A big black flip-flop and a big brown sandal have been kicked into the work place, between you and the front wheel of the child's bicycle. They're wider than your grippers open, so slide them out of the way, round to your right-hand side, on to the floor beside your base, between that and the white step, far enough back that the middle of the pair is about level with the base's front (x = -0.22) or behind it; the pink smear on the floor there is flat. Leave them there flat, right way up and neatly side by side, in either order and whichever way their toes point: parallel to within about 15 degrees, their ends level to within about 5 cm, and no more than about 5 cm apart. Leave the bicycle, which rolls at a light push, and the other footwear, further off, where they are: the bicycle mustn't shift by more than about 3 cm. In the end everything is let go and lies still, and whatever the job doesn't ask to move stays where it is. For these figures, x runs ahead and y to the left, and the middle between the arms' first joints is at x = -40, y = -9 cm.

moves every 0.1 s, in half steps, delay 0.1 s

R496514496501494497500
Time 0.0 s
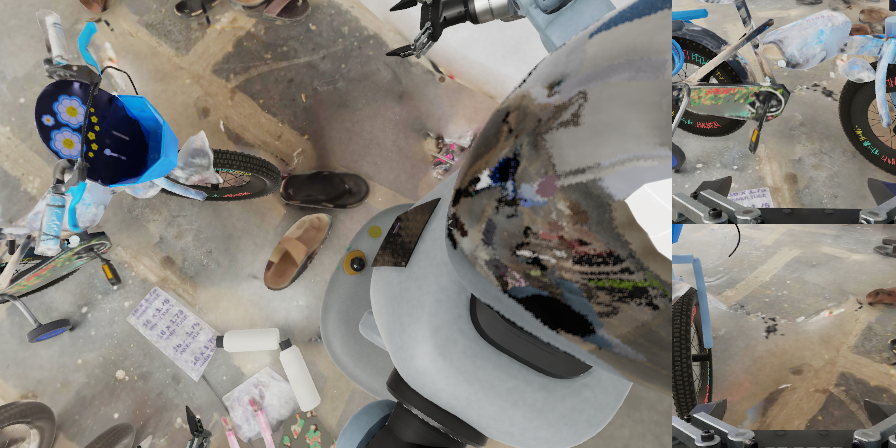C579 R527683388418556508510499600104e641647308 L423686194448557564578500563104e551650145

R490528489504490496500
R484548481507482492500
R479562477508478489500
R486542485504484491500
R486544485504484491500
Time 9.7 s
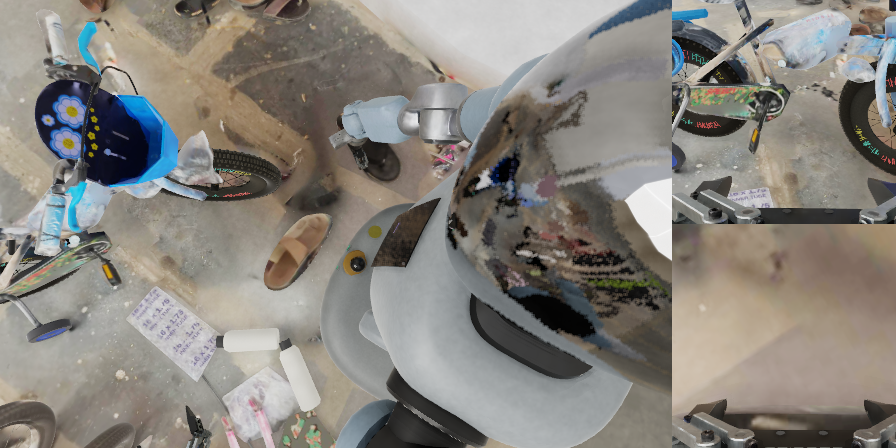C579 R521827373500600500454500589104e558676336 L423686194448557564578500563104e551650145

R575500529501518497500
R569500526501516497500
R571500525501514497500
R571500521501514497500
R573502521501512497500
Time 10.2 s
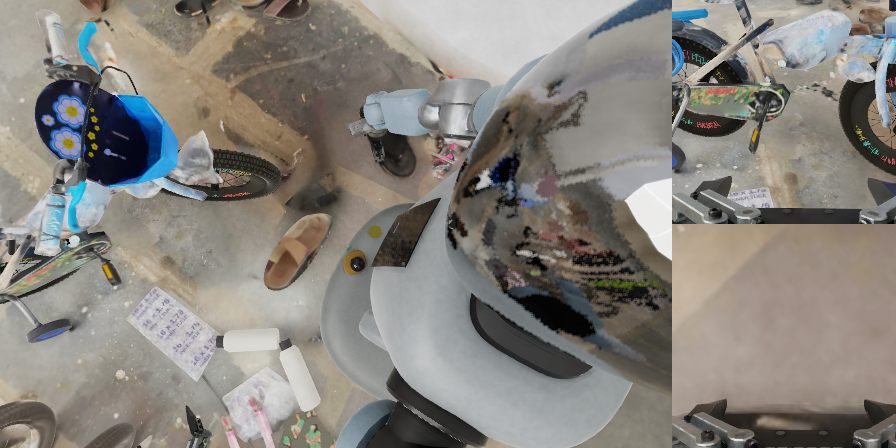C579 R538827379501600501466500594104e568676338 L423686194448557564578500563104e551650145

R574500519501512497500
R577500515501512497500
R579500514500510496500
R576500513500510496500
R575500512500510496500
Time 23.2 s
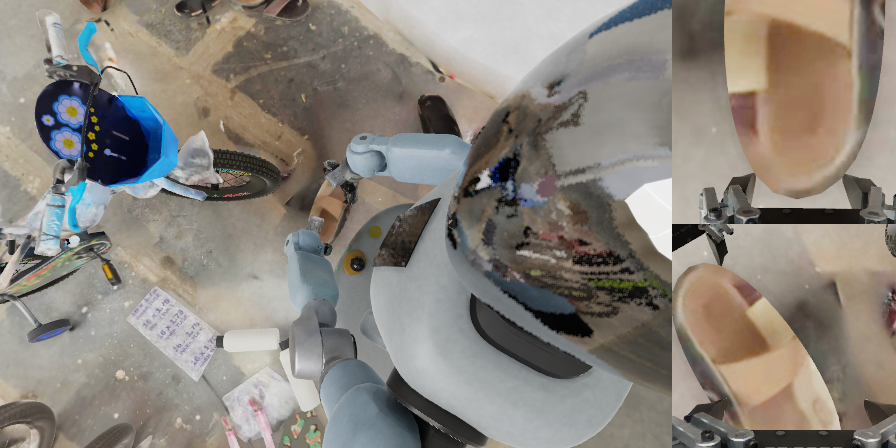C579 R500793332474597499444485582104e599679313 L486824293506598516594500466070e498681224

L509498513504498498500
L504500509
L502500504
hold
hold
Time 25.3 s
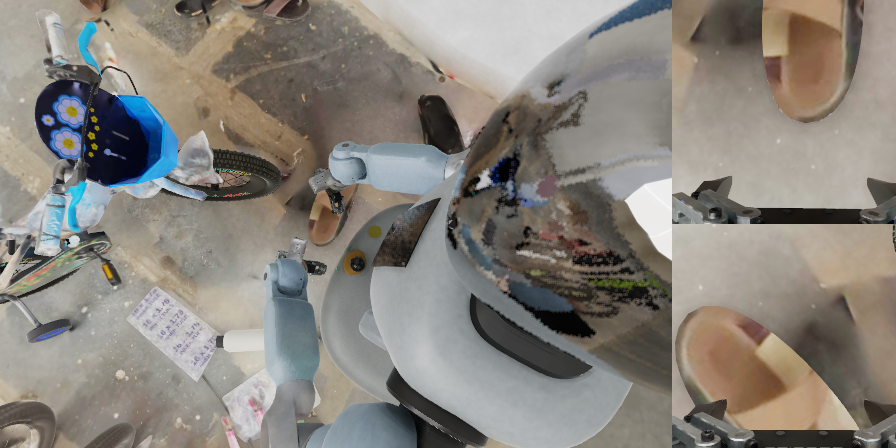C579 R491799325479598494455495589104e585683308 L477794277507596525595501470103e487675181

R472534476488516490500 L479470457505498497500
R458536465486518489500 L466468437504496498500
R479524484492512493500 L479480463e509486460
R480526483494514492500 L483486466504498500500e513488464
R475536472493518490500 L480484452508498498500
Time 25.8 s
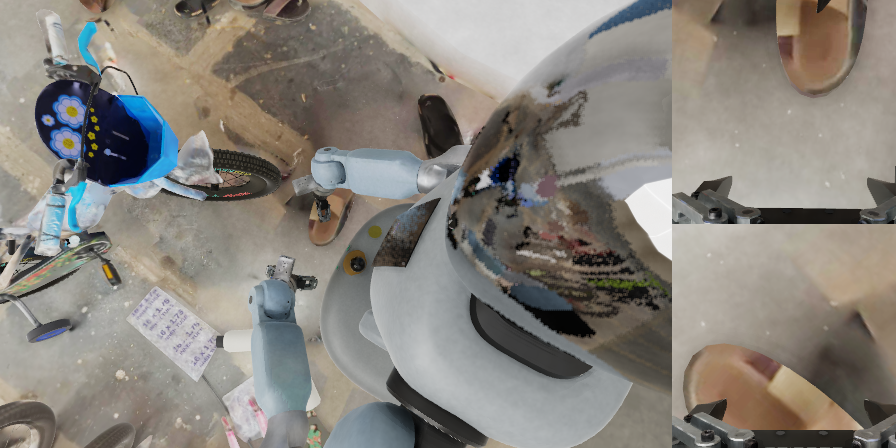C579 R486807319485598488468506594104e571685306 L473788268508595530596501471103e486670170

R459538458488520490500e418498496 L464484428504498498500
R480526479494512492500e452496511 L477490458
R490530485498512492500 L481492462504498498500
R487540469498516492500 L480492447505498497500
R479542454496518493500 L464494424502496499500
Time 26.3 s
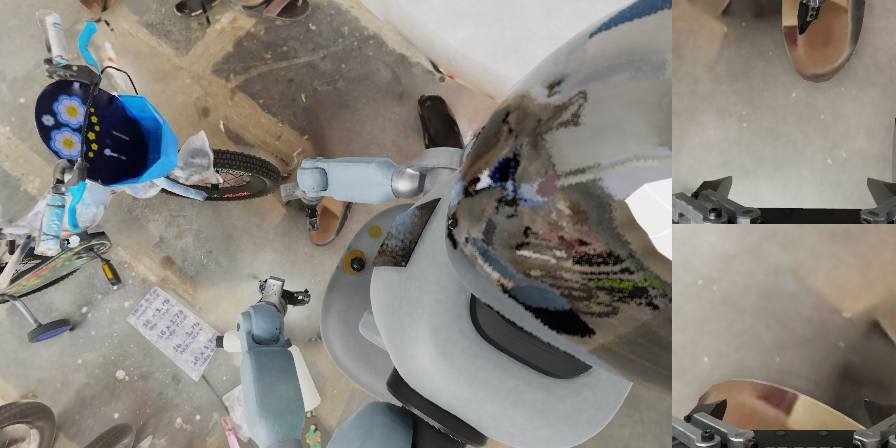C579 R479814312488598484481513597104e558684305 L467785256509594534596500473103e487665162

R493542472507510496500 L470494435504496498500e512474461
R506542486515506499500 L477496440504498498500e514478466
R513536489513502500500 L487500460
R511528499513498503500 L496502482
R505520506511498504500
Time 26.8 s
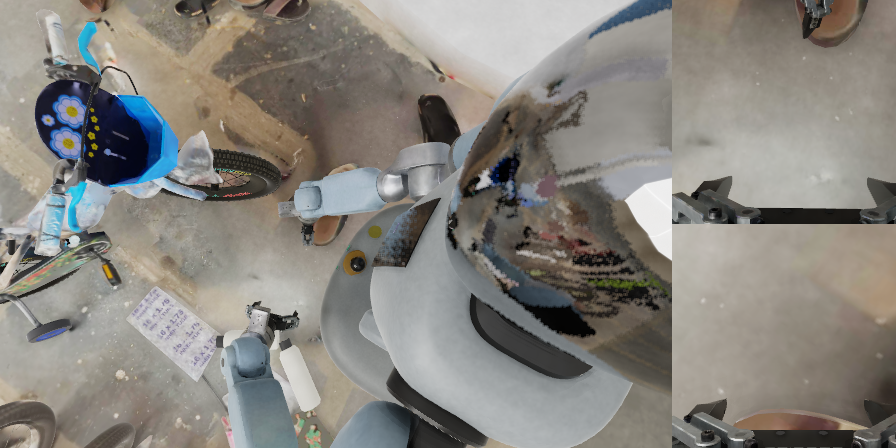C579 R476823304486599492490506599104e550682307 L461784243509593536597500474103e488659153

R507518505510498502500
R504518509509498500500
R504518509507498501500
R509516513506496499500
R515514513504496498500
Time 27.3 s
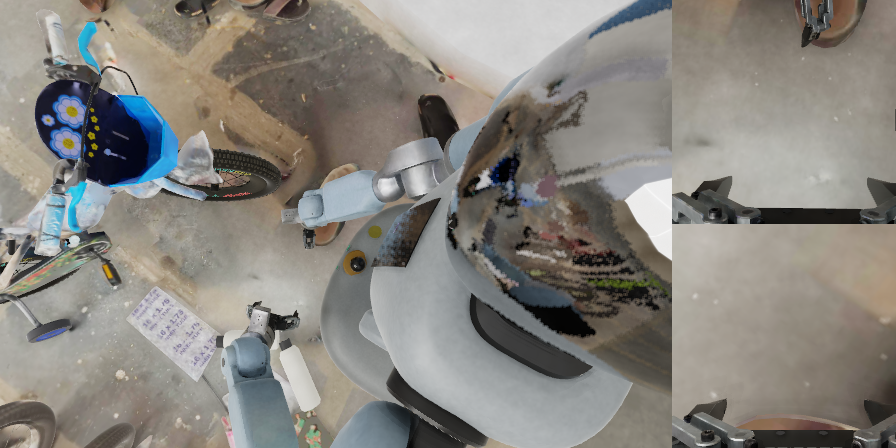C579 R477827304485599497489502599104e547682310 L461784243509593536597500474103e488659153

R518506518503492496500
R524502517504490494500
R531498522504488494500
R540498522503484492500
R556500537504482489500
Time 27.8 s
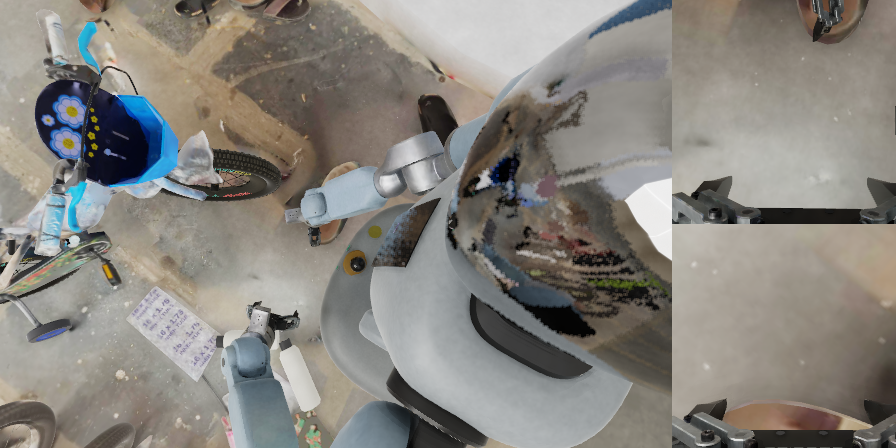C579 R483827307489599497479501598104e549681314 L461784243509593536597500474103e488659153

R564500546504480489500e531496554
R547500537503486492500e521494546
R543500541505486493500
R545496545504484494500
R544498547504488494500
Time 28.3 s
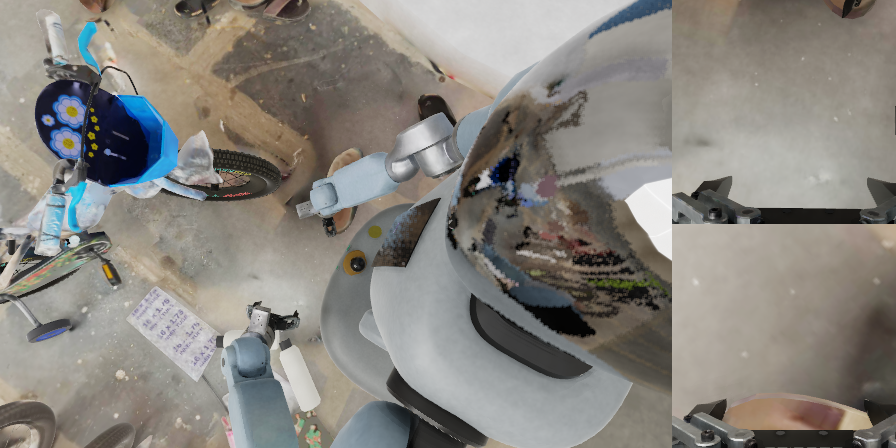C579 R495827316497600498466501594104e555681323 L461784243509593536597500474103e488659153

R547500550505492493500
R548500547504490494500
R546502546504492494500
R547502555504494494500
R550500555504494494500
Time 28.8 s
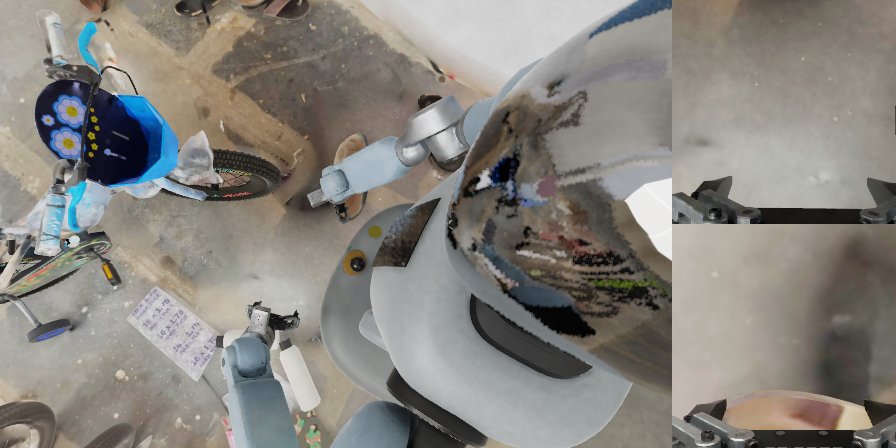C579 R506827326502600500459501591104e560679331 L461784243509593536597500474103e488659153

R545500554504496496500
R545502554504498496500
R548502552
R547502553503498496500
R553502556504500494500
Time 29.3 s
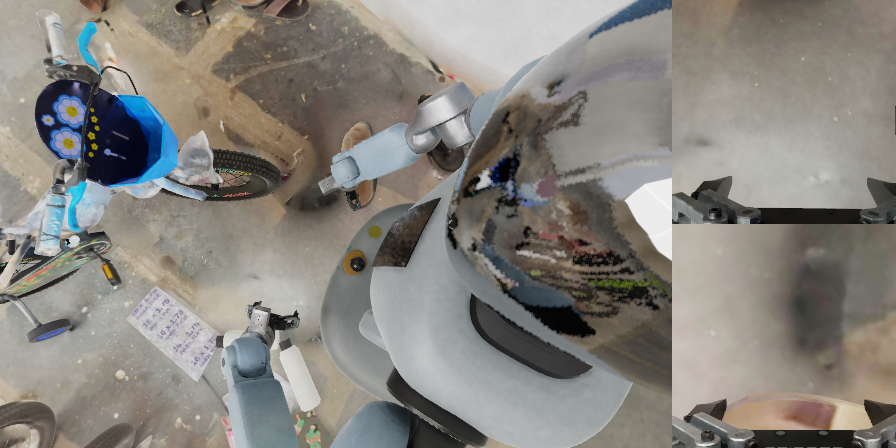C579 R516827339504600502457500590104e565677337 L461784243509593536597500474103e488659153

R548500552
R546500551
R551500553503502496500
R552500550503504496500
R551500548503504496500
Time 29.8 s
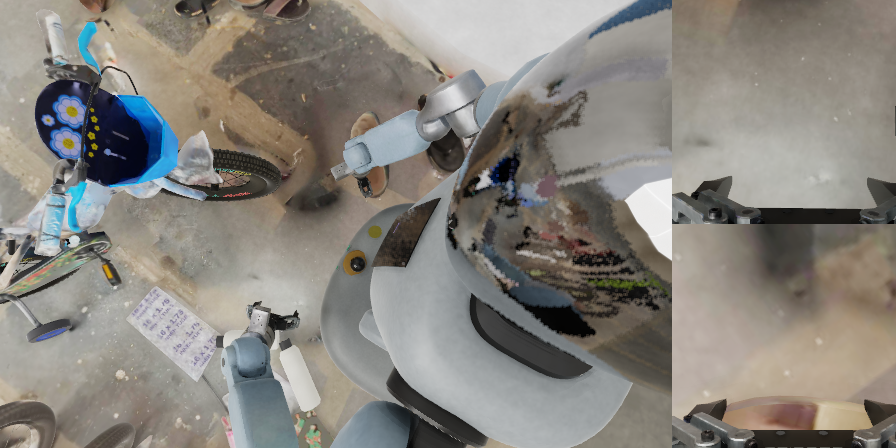C579 R526827350506600503458500591104e570674341 L461784243509593536597500474103e488659153

R554500549503506496500
R556500550501508497500
R555502546502506495500
R556500546502508495500
R547498537501508497500
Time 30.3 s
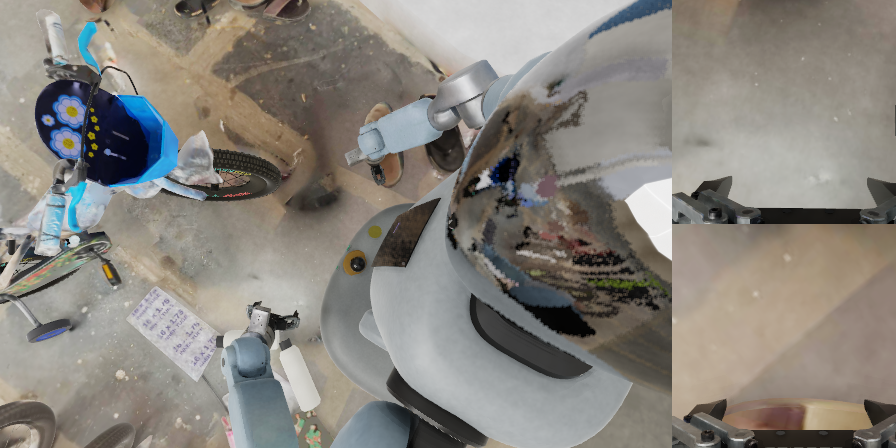C579 R536827359508600502463501593104e574672345 L461784243509593536597500474103e488659153

R552498541503506496500
R542500530503506496500
R531500522
R529498521502504499500
R533498521
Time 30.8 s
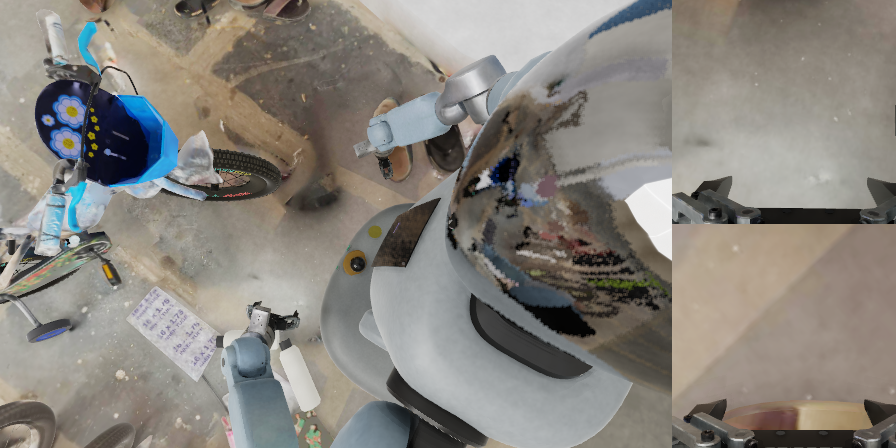C579 R544827364509600503467500594104e577671346 L461784243509593536597500474103e488659153

R527500518502504499500
R515500513
R519500515
R524498517501504497500
R524498517
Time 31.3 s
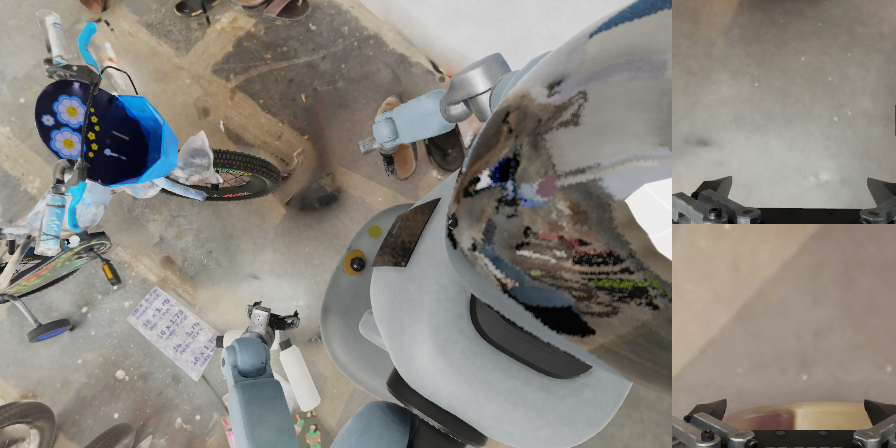C579 R547827366508600502468500595104e579670347 L461784243509593536597500474103e488659153

R521500516
R517500512
R513500509
R513500509
R513500509
R513500509
R513500507
R513500507
R513500507
R500490504
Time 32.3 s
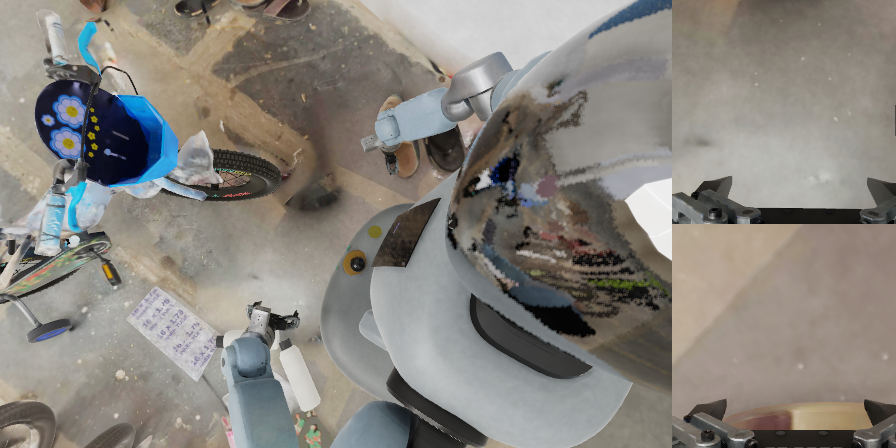C579 R548827367509600502469500595104e580670348 L461784243509593536597500474103e488659153

R488482499
R478448496
R470418488
R477398494
R481390489
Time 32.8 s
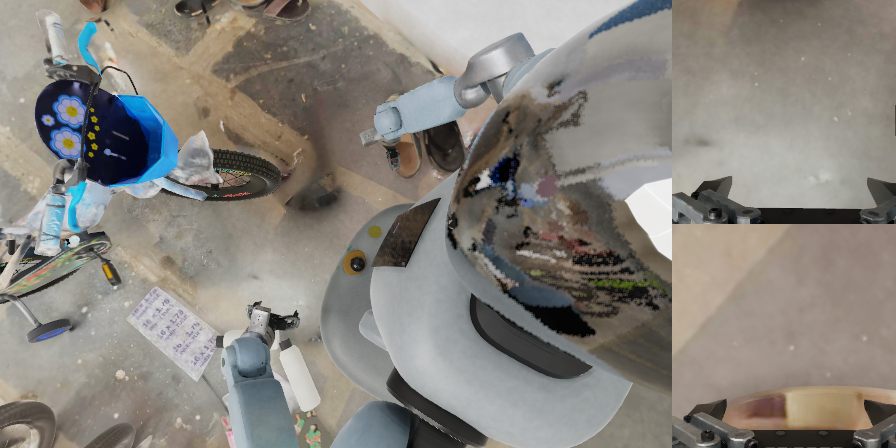C579 R549814369512599504471500596104e588662354 L461784243509593536597500474103e488659153

R496390496
R508390503
R529402513
R544414521e536402549
R544440516e528422533
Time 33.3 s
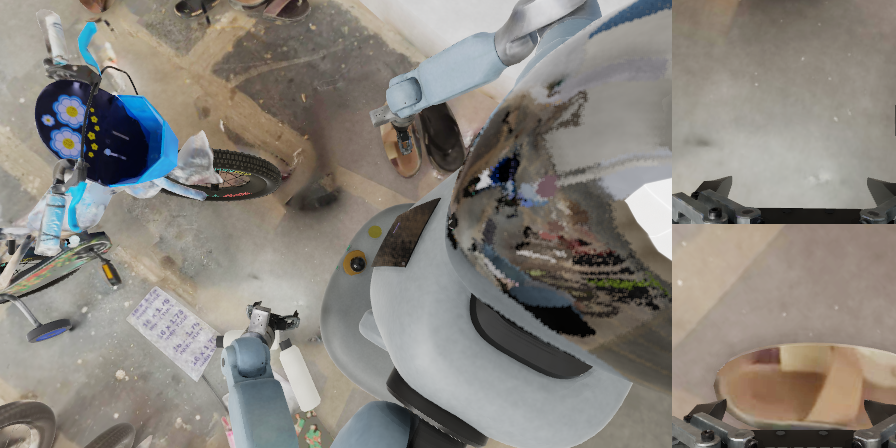C579 R556786373510599503471500596104e602641368 L461784243509593536597500474103e488659153

R542458517
R519480506
R505494497
R491500491
R492500493
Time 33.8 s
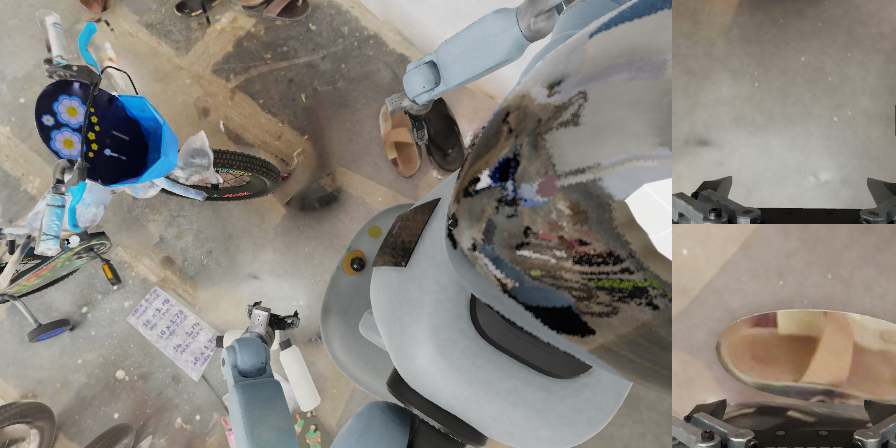C579 R562781376511599503470500595104e606631371 L461784243509593536597500474103e488659153

R493500495
R493500495
R494500496
R496500497
hold
hold
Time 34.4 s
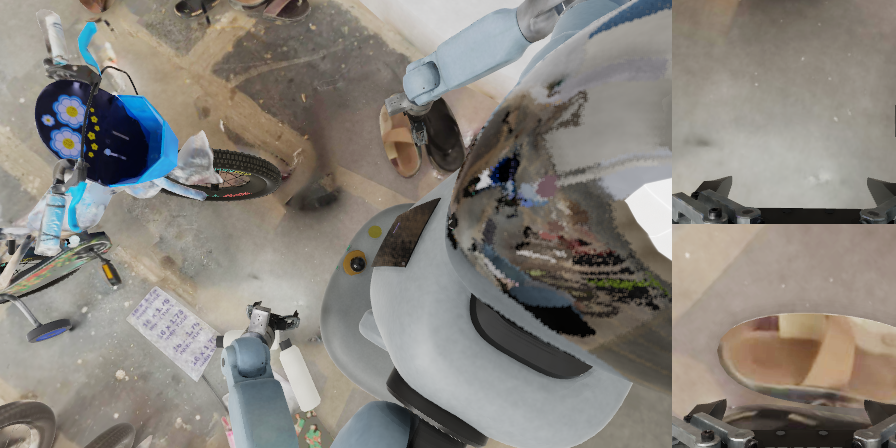C579 R561781375510599503470500595104e606631371 L461784243509593536597500474103e488659153

hold
hold
hold
hold
hold
